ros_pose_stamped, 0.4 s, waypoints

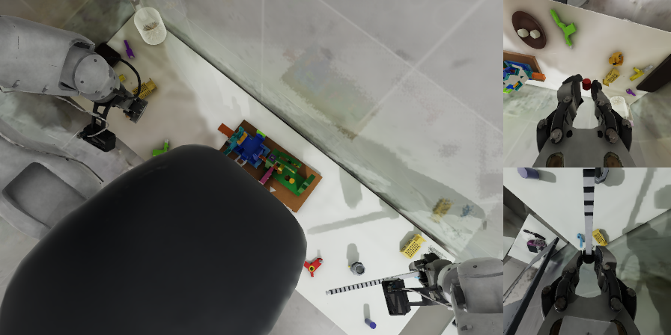R 338 -386 152, 2 1 -100, 61 79 2, 22. L 199 376 141, 8 -11 -99, -20 97 -13, 15. Camera 156 -38 994, 14 12 -98, 65 -76 0
right_pose: {position: {x: 0.3384, y: -0.3863, z: 0.1519}, orientation: {x: 0.321, y: 0.947, z: 0.006, w: 0.009}}
right_gripper: {position: 0.0219}
left_pose: {position: {x: 0.1994, y: 0.3756, z: 0.1405}, orientation: {x: -0.105, y: 0.992, z: -0.059, w: 0.036}}
left_gripper: {position: 0.0147}

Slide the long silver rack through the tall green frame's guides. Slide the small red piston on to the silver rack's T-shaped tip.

right_pose: {position: {x: 0.3438, y: -0.3531, z: 0.2175}, orientation: {x: 0.431, y: 0.902, z: 0.003, w: 0.010}}
right_gripper: {position: 0.0000}
left_pose: {position: {x: 0.2579, y: 0.2938, z: 0.1975}, orientation: {x: 0.151, y: 0.985, z: -0.053, w: 0.069}}
left_gripper: {position: 0.0000}
